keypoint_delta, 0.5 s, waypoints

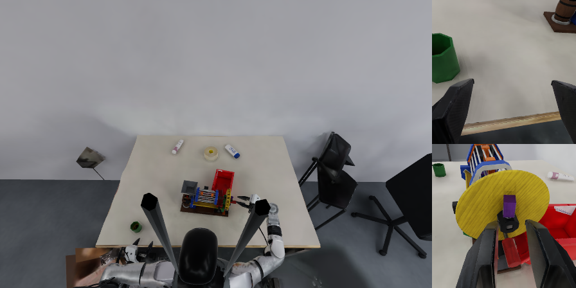R 127 890 381, -92 16 37, 36 -9 93, 21. L -352 1002 210, 21 34 92, 98 -8 -19, 70. Camera 1061, 1 76 65, 100 -1 0

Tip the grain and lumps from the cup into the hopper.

R500500500502500504498500496 L492509497435511526440499481
